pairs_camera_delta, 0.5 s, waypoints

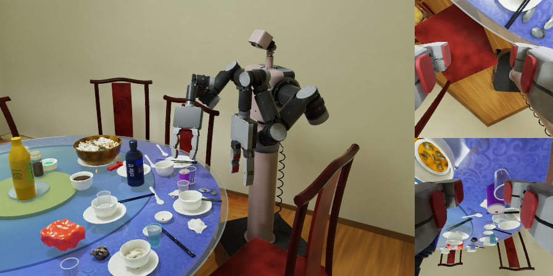R -122 98 1864, -11 98 -15, 96 7 -27, 72. L 142 165 1535, -1 94 34, -37 -32 87, 106. Camera 850, 0 -94 -34

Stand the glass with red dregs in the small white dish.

R: position x=+21 y=+0 z=-8 rotation rx=-0.6 ry=-4.3 rz=-1.2 grip=+1
